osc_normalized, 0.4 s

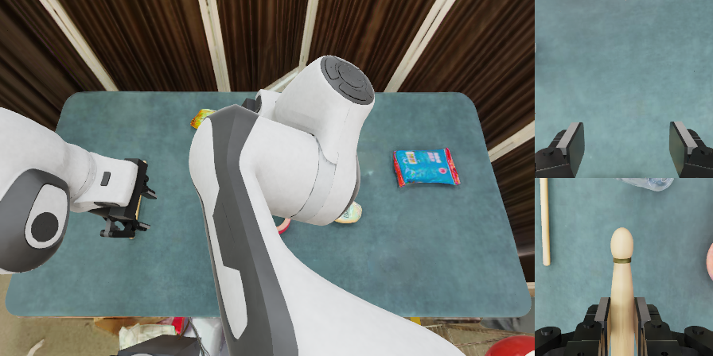R 428 30 301, -2 42 -91, 10 -90 -42, 15. L 365 215 265, 3 -21 -98, -100 3 -3, 54. Camera 220 -35 847, 37 2 -93, 7 -100 1

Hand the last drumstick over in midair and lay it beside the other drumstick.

[0.001, -0.005, -0.004, -0.002, -0.006, 0.004, 1.00, -0.039, -0.139, 0.136, -0.058, -0.122, -0.432, -0.26]
